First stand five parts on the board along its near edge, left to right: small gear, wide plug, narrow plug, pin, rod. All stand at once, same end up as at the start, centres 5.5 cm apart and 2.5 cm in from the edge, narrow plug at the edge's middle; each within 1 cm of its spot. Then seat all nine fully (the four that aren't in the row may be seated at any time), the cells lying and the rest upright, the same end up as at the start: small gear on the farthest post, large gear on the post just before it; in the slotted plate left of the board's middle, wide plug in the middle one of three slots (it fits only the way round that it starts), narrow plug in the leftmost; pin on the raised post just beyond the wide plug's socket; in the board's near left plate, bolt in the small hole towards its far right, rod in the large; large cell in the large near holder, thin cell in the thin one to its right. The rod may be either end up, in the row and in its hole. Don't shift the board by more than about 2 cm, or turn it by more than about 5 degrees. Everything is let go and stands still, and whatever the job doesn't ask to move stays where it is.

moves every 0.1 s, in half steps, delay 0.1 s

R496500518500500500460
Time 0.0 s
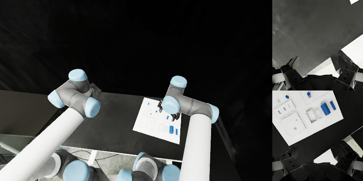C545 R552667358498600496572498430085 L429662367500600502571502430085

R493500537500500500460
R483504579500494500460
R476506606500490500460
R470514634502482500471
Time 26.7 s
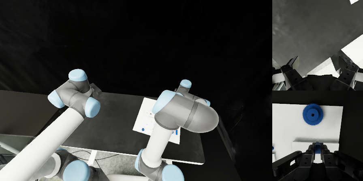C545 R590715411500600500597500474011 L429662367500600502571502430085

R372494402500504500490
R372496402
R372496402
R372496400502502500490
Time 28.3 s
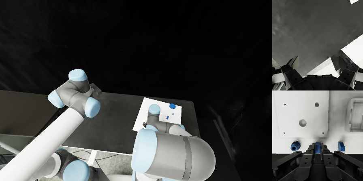C545 R532729365500600500596500471011 L429662367500600502571502430085

hold
R498500498500502500514
R498500500500502500513
R500480500500500500513
R502458502
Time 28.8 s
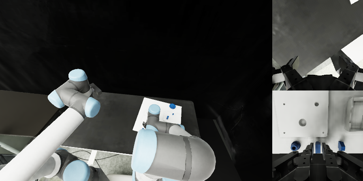C545 R532729365500600500595500470022 L429662367500600502571502430085

R527442531500500498522
R553442559500500498523
R586458594500500500521
R599476607502500500508
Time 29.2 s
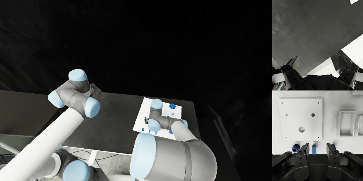C545 R538720371501600499596499470042 L429662367500600502571502430085

R608492618
R608496618
R608498618
R608498616
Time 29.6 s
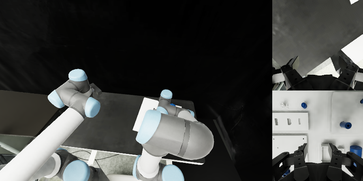C545 R556718391500600500595500470046 L429662367500600502571502430085

R608498616
R608498616
R608500616
R608502616
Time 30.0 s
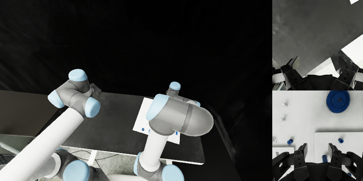C545 R576718412500600500595500470046 L429662367500600502571502430085

R599514605
R588524594
R555536557
R529538531
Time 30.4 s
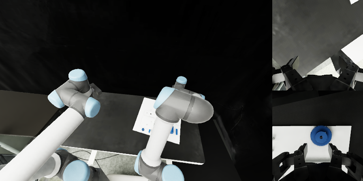C545 R592721430501600500595500470046 L429662367500600502571502430085

R507526507
R506510505
R504500502
hold
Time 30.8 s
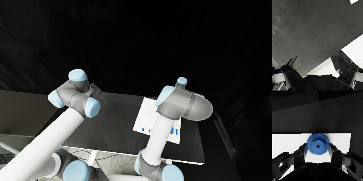C545 R594726433500600500595500470046 L429662367500600502571502430085

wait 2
R500504498
R499508494
R499516494
R500520498
R500520500
R498518498
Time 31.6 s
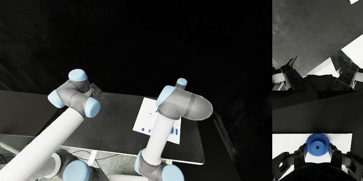C545 R595728432501600500595500470046 L429662367500600502571502430085

R498510498
R498506498
hold
hold
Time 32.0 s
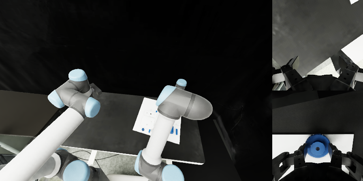C545 R595730432501600500595500470046 L429662367500600502571502430085

R500500500498500500460
R500498500498500500460
R500498500500500500460
R498500500500500500470
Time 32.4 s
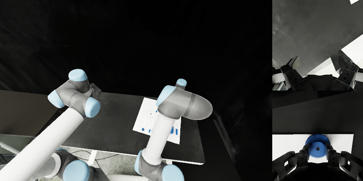C545 R595730432501600500595499470031 L429662367500600502571502430085

R498480500500500500469
R498462500500500500469
R498444500
R500440502
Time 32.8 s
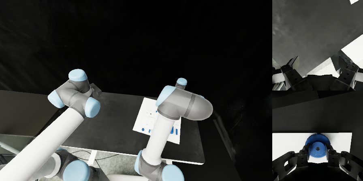C545 R594726432500600499595500470031 L429662367500600502571502430085

R502456502
R502476504
R502490502
R500490502
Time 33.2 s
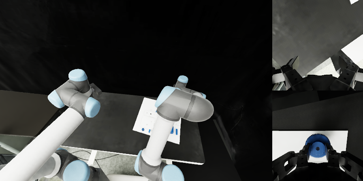C545 R594721432500600499595500470031 L429662367500600502571502430085

R500492502
R500492502
R500492502
R500492502
R500492502
R500494502
R500496502
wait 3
R482490500
R464482501
